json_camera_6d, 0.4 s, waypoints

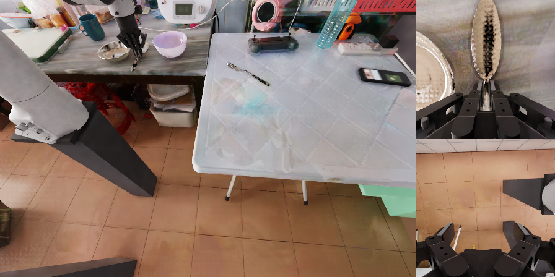R -207 221 36, -2 52 85, -99 -11 5, 85. L -322 -396 761, 2 56 83, 100 6 -6, 9. Camera 441, -3 -54 -84
{"right": {"position": [-0.207, 0.221, 0.036], "rotation": [-0.114, 0.845, -0.523, -0.993, -0.106, 0.046], "gripper": 0.085}, "left": {"position": [-0.322, -0.396, 0.761], "rotation": [0.083, -0.828, 0.554, 0.996, 0.059, -0.061], "gripper": 0.009}}

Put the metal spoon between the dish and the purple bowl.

{"right": {"position": [-0.207, 0.221, 0.036], "rotation": [-0.114, 0.845, -0.523, -0.993, -0.106, 0.046], "gripper": 0.085}, "left": {"position": [-0.320, -0.400, 0.760], "rotation": [0.075, -0.840, 0.538, 0.997, 0.046, -0.067], "gripper": 0.000}}
